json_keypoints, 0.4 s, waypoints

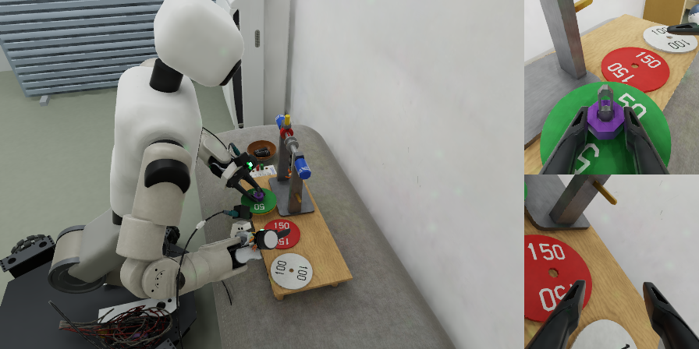R 228 -167 139, 87 44 -23, 48 -61 64, 46. L 215 -6 111, 57 -75 -34, -80 -60 0, 26. Camera 41 -712 827, 19 73 -66, 97 -25 0
{"right": {"points": [123.8, -220.6, 165.9, 212.3, -147.6, 117.8, 243.5, -187.3, 159.6]}, "left": {"points": [147.4, 84.0, 152.0, 197.3, -19.7, 111.1, 233.7, 7.8, 111.3]}}

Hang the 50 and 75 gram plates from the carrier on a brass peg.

{"right": {"points": [110.6, -184.3, 128.1, 196.0, -104.2, 86.2, 219.5, -126.2, 143.4]}, "left": {"points": [147.5, 83.9, 152.4, 207.6, -12.0, 111.2, 223.5, 0.0, 111.3]}}
